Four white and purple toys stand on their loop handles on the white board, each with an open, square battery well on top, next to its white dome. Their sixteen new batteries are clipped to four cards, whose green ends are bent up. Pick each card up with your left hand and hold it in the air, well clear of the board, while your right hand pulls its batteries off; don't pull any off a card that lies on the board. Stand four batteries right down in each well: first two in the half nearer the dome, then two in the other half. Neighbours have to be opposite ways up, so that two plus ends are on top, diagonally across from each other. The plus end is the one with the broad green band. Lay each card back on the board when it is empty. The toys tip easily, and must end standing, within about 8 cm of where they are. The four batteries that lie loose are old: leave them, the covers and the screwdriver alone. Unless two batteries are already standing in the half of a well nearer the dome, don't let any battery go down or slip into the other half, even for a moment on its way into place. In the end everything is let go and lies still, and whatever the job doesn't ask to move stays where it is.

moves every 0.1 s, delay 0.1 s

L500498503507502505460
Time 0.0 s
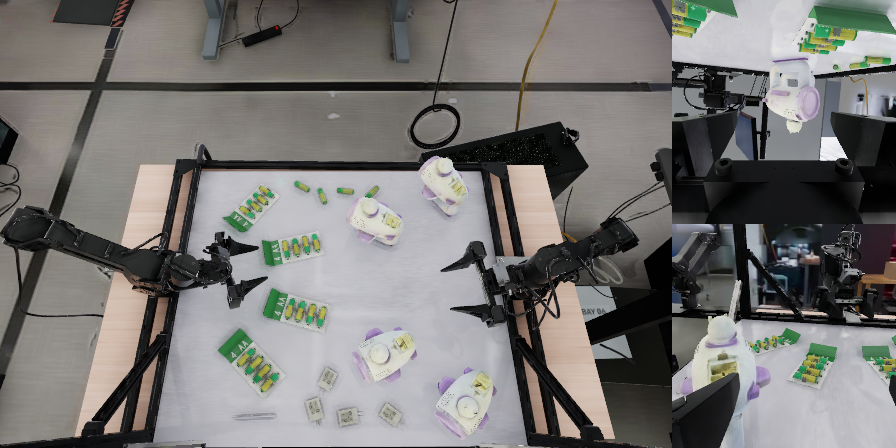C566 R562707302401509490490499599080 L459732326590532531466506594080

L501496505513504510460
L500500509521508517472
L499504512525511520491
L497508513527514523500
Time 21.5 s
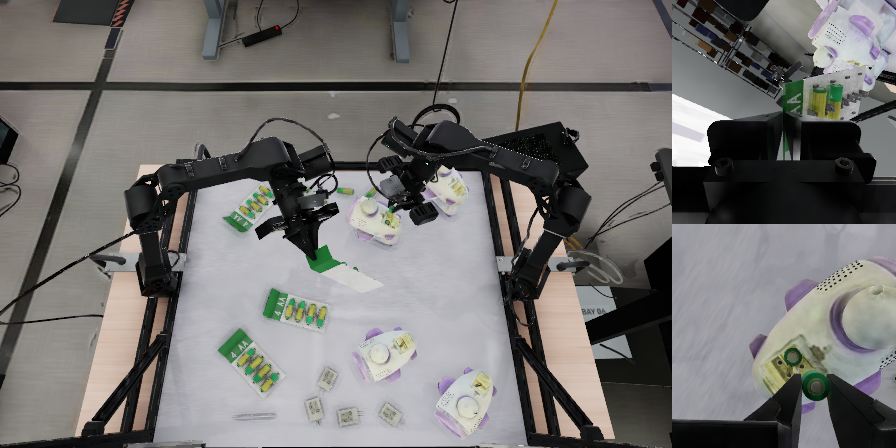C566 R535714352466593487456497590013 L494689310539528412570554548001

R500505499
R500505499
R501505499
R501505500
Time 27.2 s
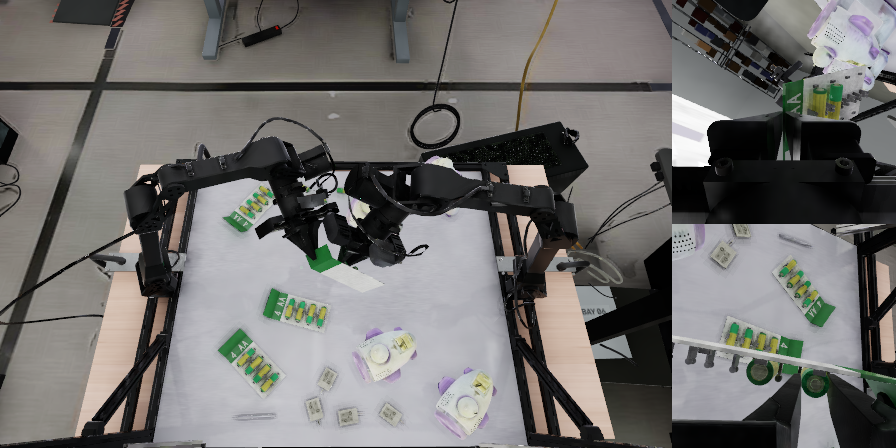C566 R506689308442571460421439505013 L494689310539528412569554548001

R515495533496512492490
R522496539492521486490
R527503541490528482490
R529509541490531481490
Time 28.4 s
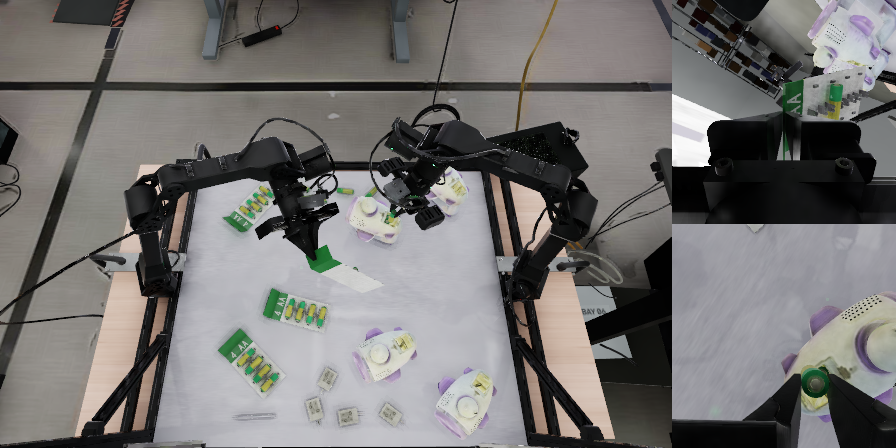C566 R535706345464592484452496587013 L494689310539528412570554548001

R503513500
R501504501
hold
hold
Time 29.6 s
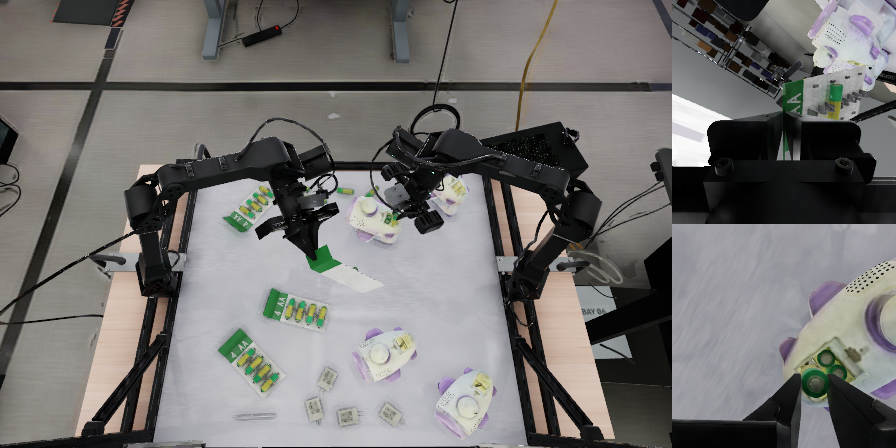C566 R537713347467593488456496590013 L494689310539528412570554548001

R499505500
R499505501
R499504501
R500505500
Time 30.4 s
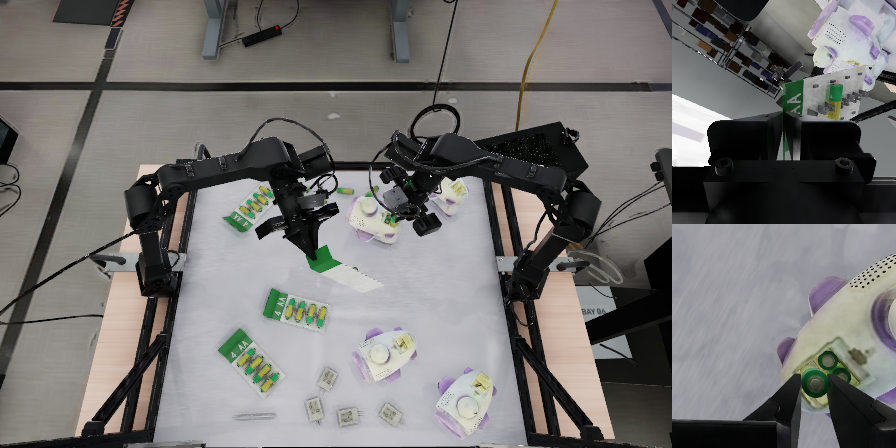C566 R537717347467593488456497590013 L494689310539528412570554548001

hold
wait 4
R500508500
R500516501
R499516501
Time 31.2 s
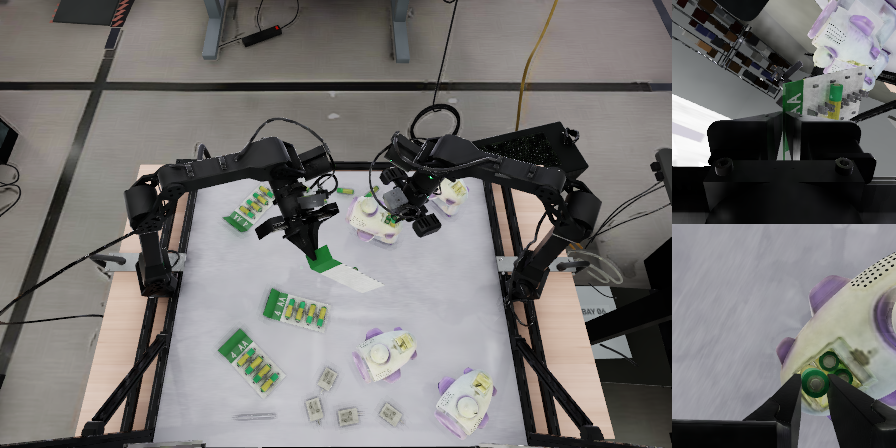C566 R537717347467593487456496590013 L494689310539528412570554548001

R500512501
R500505500500500500514
R500502500500500500507
R499500500500500500505
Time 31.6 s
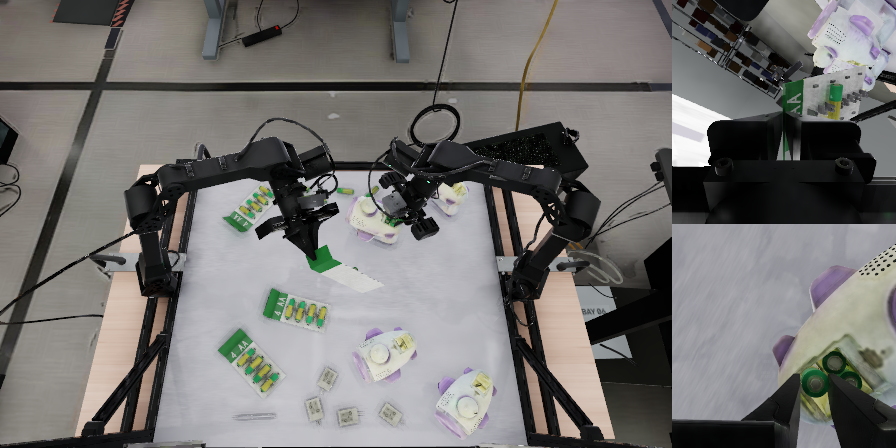C566 R537722347467593487456497590018 L494689310539528412570554548001

hold
hold
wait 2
R499490499500499501500
R498479498500498502500
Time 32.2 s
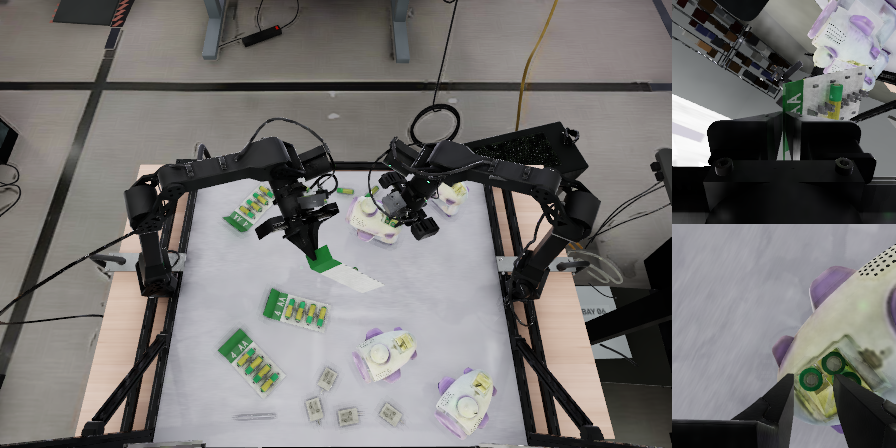C566 R537722347467593487456496590021 L494689310539528412570554548001

R486472488503487509500
R475471479505477515500
R469472470507470520500
R468472467508469522500
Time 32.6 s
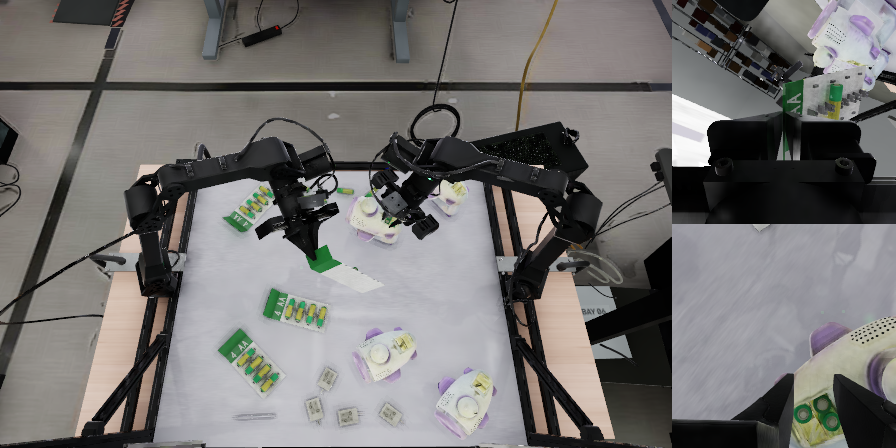C566 R530712341457589483439486578021 L494689310539528412570554548001

R470473464509469522500
R472472461509469522500
R476473459509471521500
R480474457508474521500
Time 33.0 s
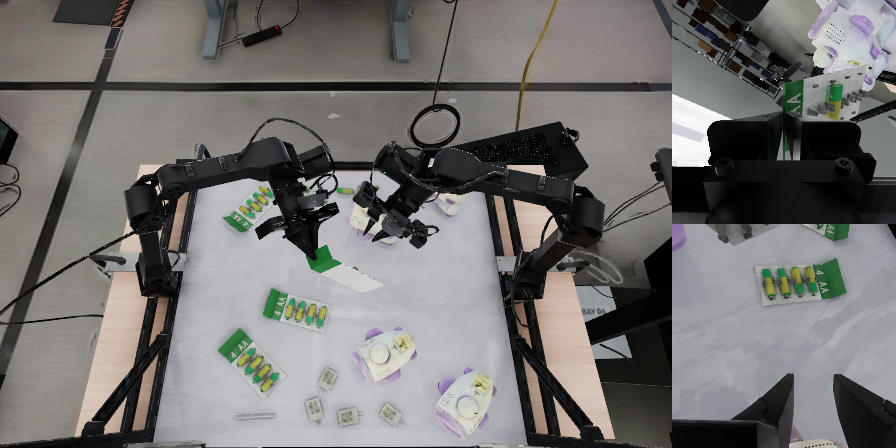C566 R519701326441575470421456544021 L494689310539528412570554548001

R486480465506482515500
R491486474503490509500
R496494487501496503500
R499498496
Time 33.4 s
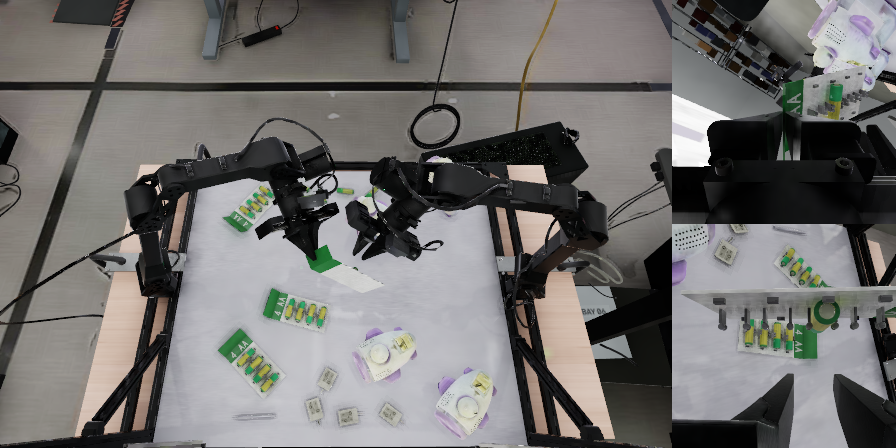C566 R514694314436566461423440522021 L494689310539528412570554548001

hold
hold
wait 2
R497499496
R495498490
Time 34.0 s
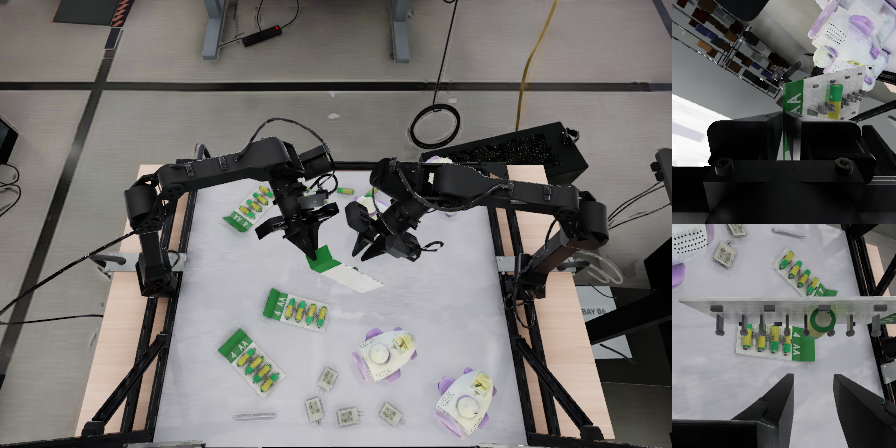C566 R514694313436566461423440522021 L494689310539528412570554548001

R495498487501500499500
R496498486
R498499488
R499499491
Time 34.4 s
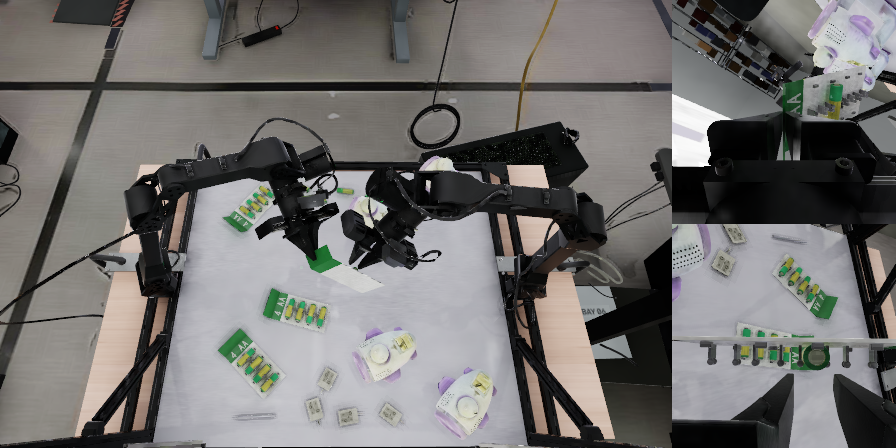C566 R512693308437567461423440521021 L494689310539528412570554548001

R499499494
R499499495
R500500497500501500480
R500500499500501500480
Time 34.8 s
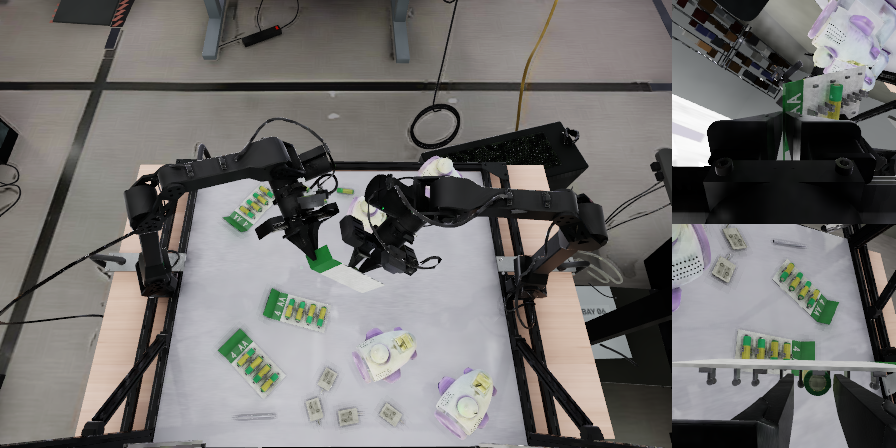C566 R511693306437567461423440521017 L494689310539528412570554548001

R500500500500500500488
R500500500500500500489
R500500500500500500489
R500501503
R501500505
R503503515500501499490
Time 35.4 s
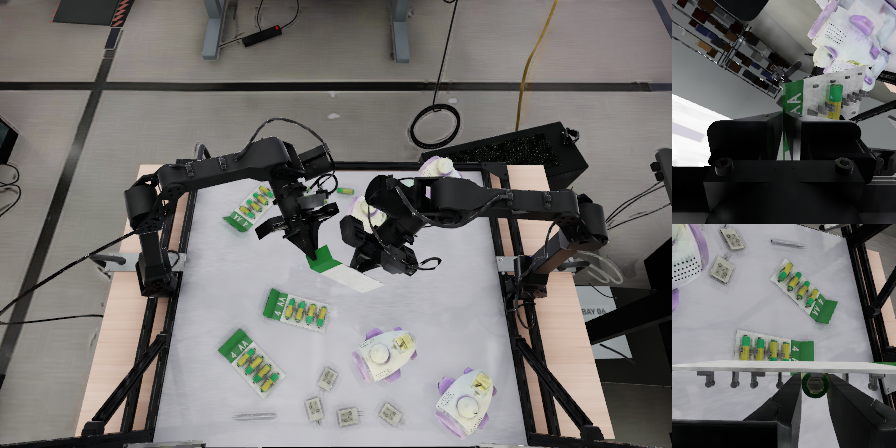C566 R511693306437567461423440522013 L494689310539528412569554548001

R505506524499503498490
R512512540496512491490 L493507501506500497499
R518517549494520484490 L485516503512500495499
R524519553492527480490 L480527506520501492499
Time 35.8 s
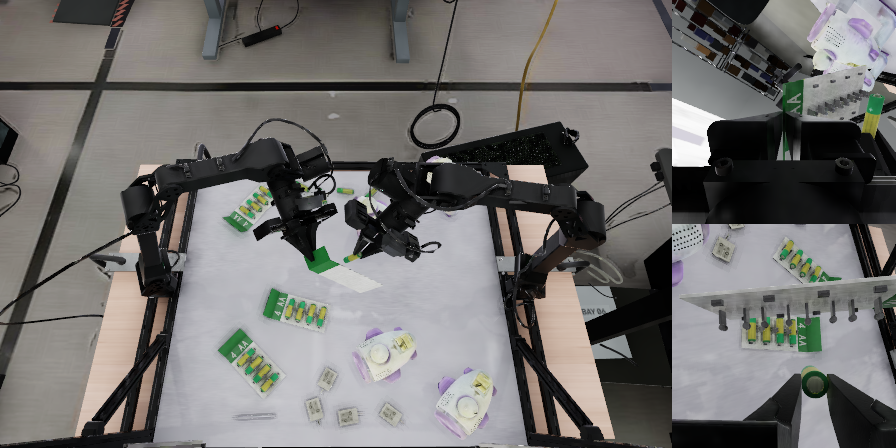C566 R515696318438571466421447532013 L492691310539531414571550550001

R528519553491530479490 L480536510526502490499
R533518549490531478490 L479544515531503488499
R536519546490531478490 L478550518534503487499
R536518539492529481490 L478551522536503488499
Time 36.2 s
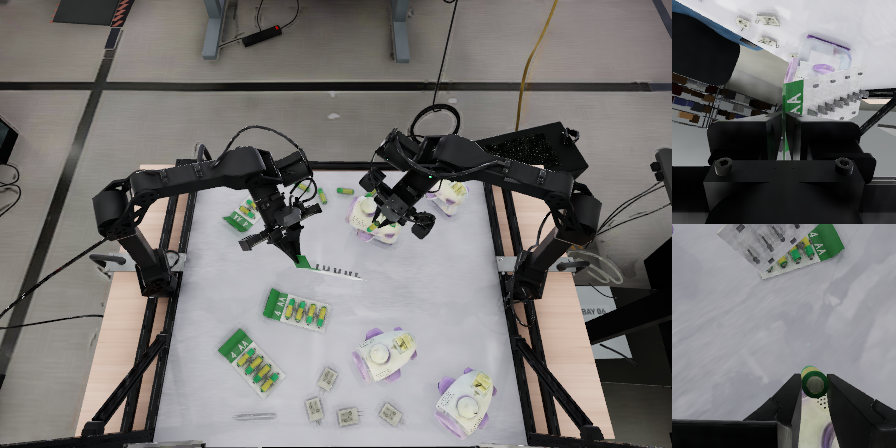C566 R526703339450584480431476569013 L483705315543555428579517559001

R534519534493527483490 L478551524537503489499
R525518521494519488490 L477549528537503491499
R517518512496512492490 L477548530537503492499
R508511505498505496490 L476546533538502493499
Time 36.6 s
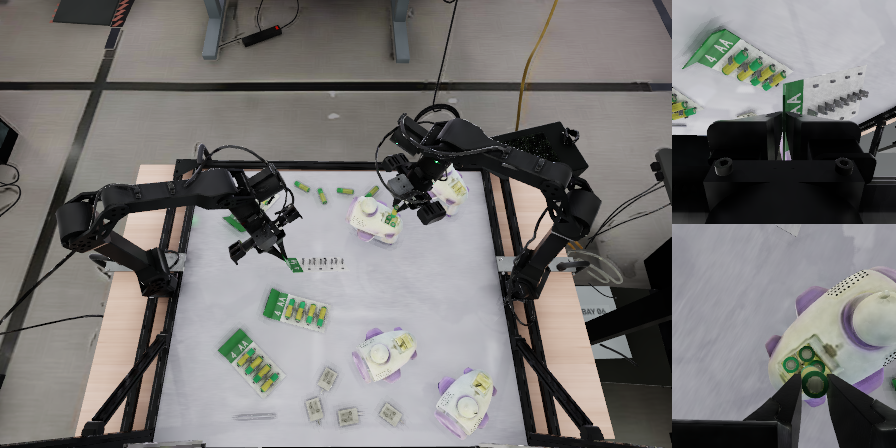C566 R537709350463592486454495588013 L475723323549575455581480554001

R503504502 L474545534538502494499
L473541533535501497499
L472537531533500498499
L479533521523499499499
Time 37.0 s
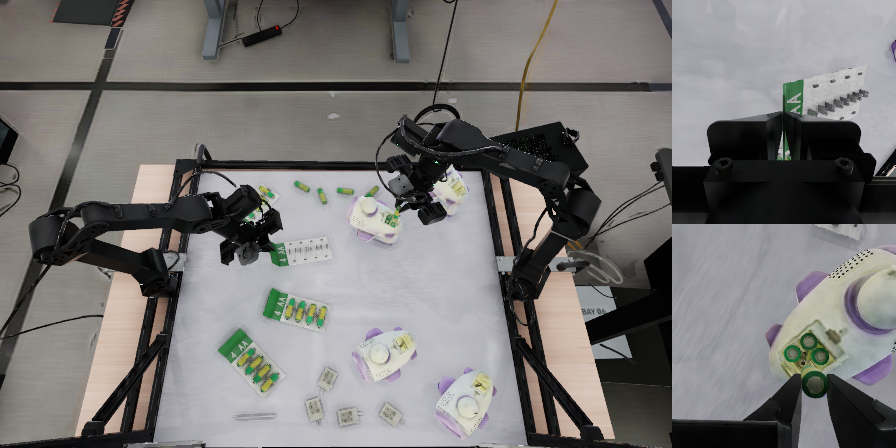C566 R539712351465593486456497590013 L463742338554584499580448529001

L487531512514499499499
L494522505505499500499
L497517502
L500508500
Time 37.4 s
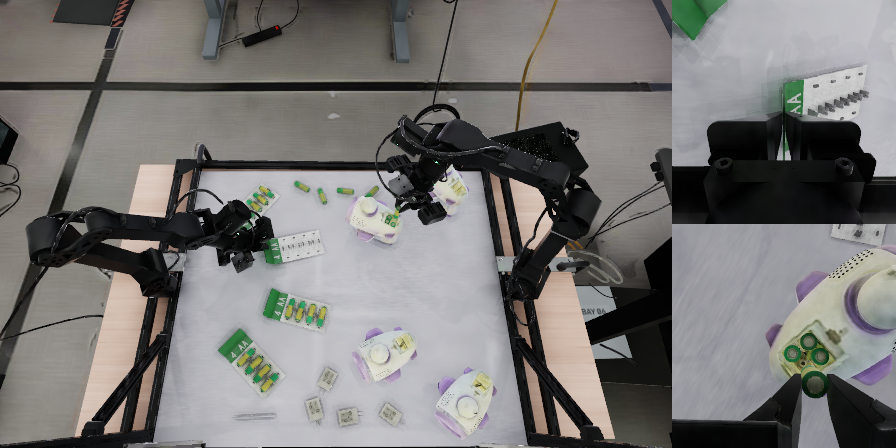C566 R539712351465593486457497590013 L459752343556582514579442520002

L499504500
L499502500
L498502500
L498502499
L499502499
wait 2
R500502500
R501504500
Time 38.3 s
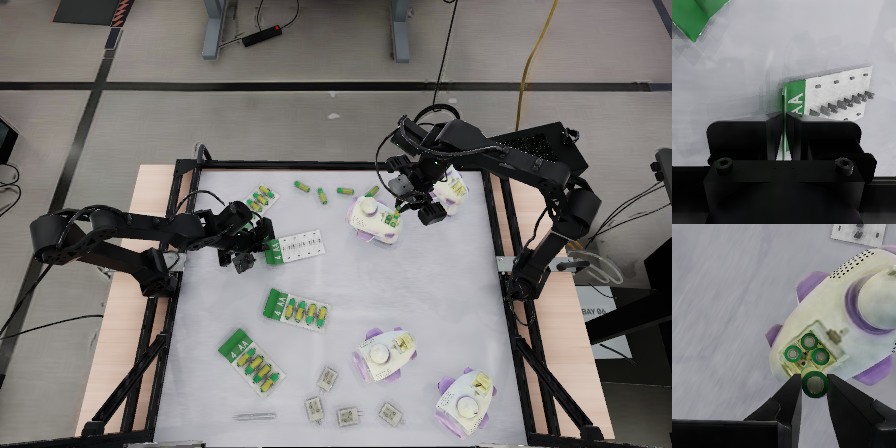C566 R539712351465593486456497590013 L459753343556582514579442520002

R501504500
R500504500
R500504500
R500504500
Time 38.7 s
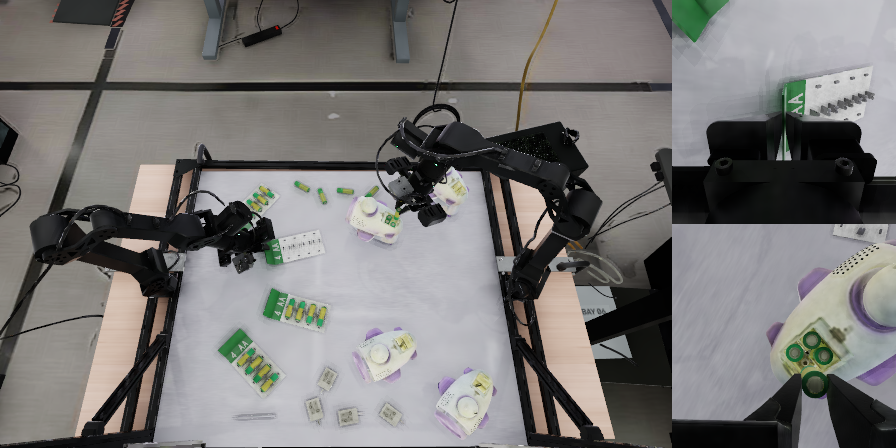C566 R540714351465593486457497590013 L459753343556582514579442520002

R499504500
R499505499
R499504499
R500505500
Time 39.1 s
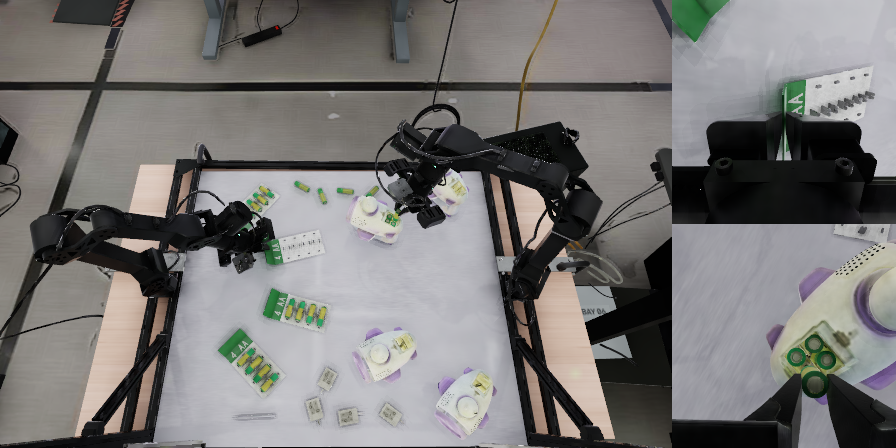C566 R539715351465593486456497590013 L459753343556582514579442520002

R500505501
R500505501
R499503500
hold
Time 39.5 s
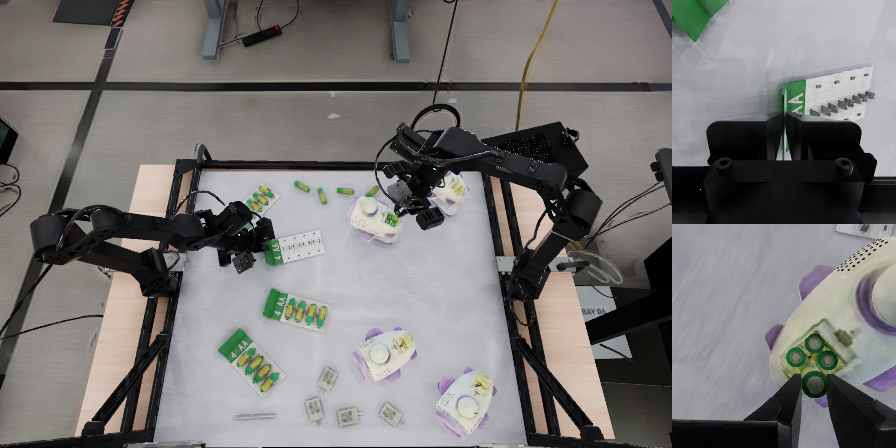C566 R539717351465593486456497590013 L459753343556582514579442520002

hold
hold
R500507501500500499490 L500500500500500500514
R500513501 L500500500501501500512
R500513501 L499500500500500500509
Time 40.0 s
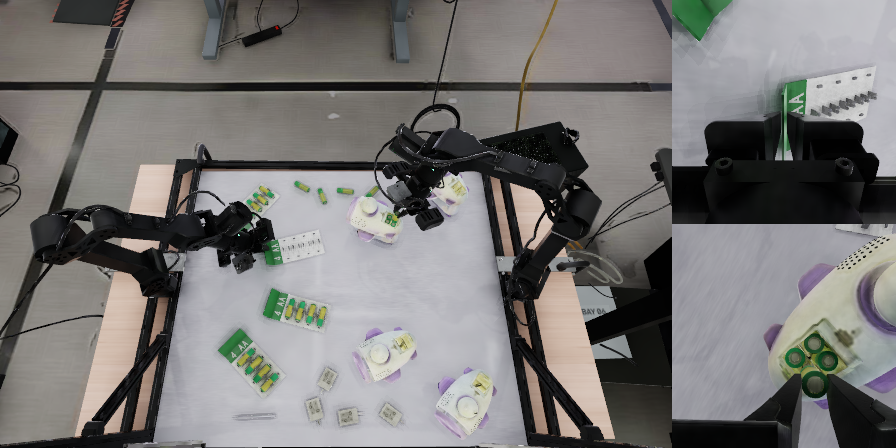C566 R539718351465593486456497590013 L459754343555582514580443520004

R500510500 L501498501
R500504500500500500514 L495491499
R500502500500500499507 L489484498
R500491500501500500505 L475479505500492500519
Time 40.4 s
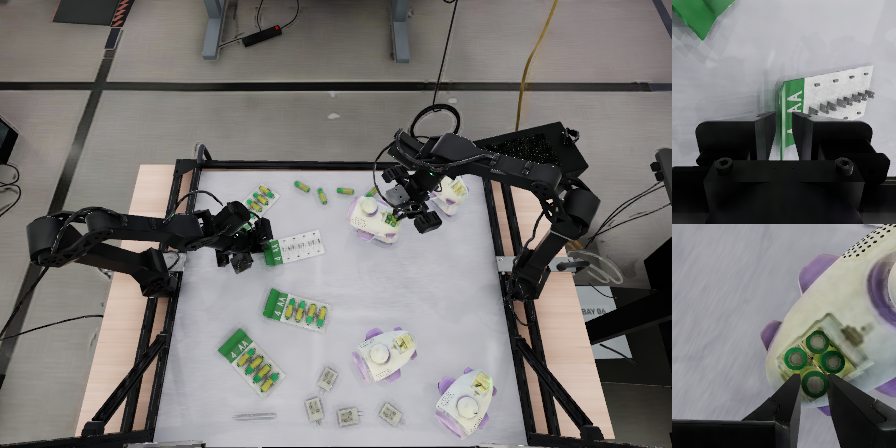C566 R539722351466593486456498590017 L457752342555582514580443520012

R501483500 L465477513500484500519
R504473502 L456486523500473501512
R508468503 L453495528500466501500
R509472504 L457503528501466500500
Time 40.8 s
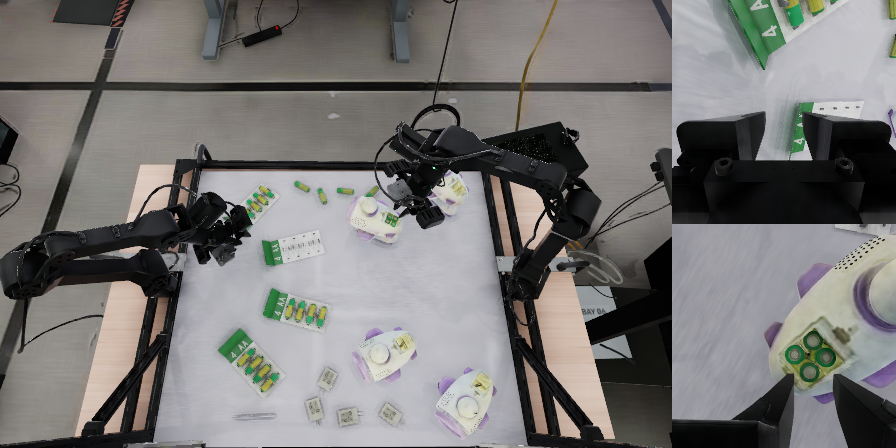C566 R540715351466593486457498590020 L442745349549583528572444541031

R508479504 L462506526501469499500
R504490502 L476510519500479499500
R501497500 L488512515500487499500
R500500500 L497508508501495500500
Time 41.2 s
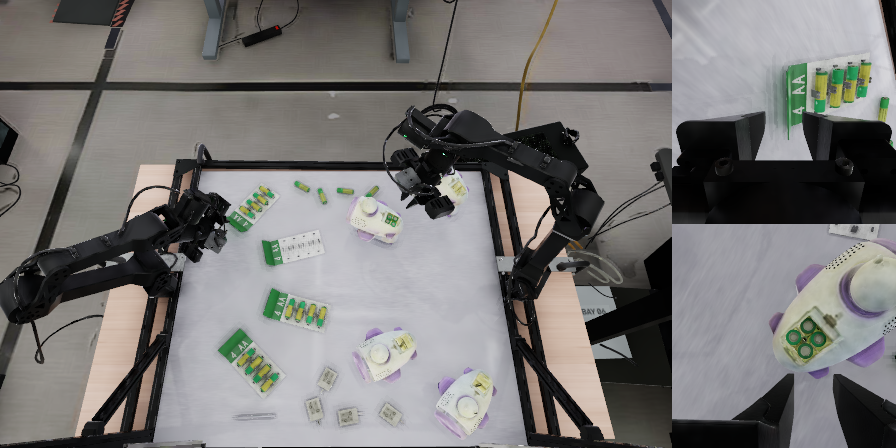C566 R542708353466593486457497590020 L429748359535582545552443563031

L499503503
hold
hold
hold
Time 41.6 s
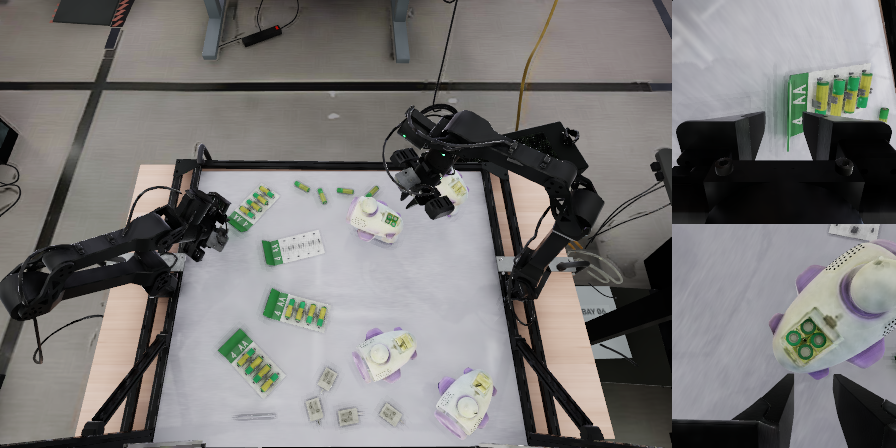C566 R542708353466593486457497590020 L429749360534582546551443564031

hold
L502504503
L503509507499501500500
L505510508500501499490
L505510507500501500490
L504507505500500500489
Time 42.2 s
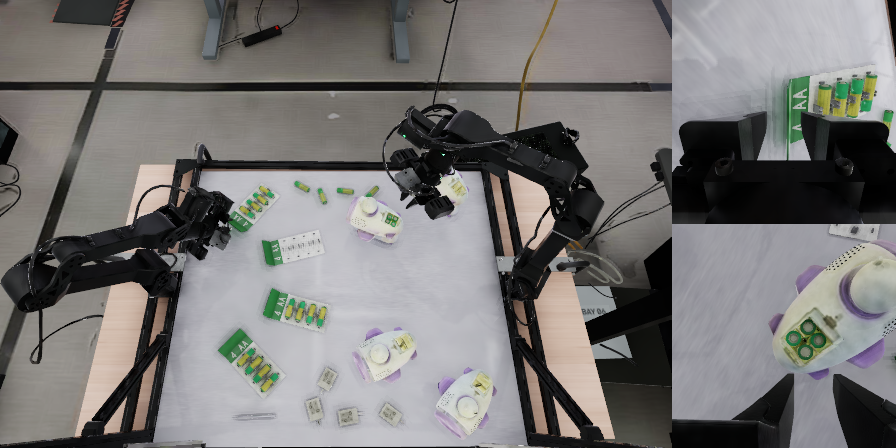C566 R542708353466593486457497590020 L430752362535582545551443564028

L503505504500500500494
L501503502500500500479
L500501501500500500482
L500500500500500500492
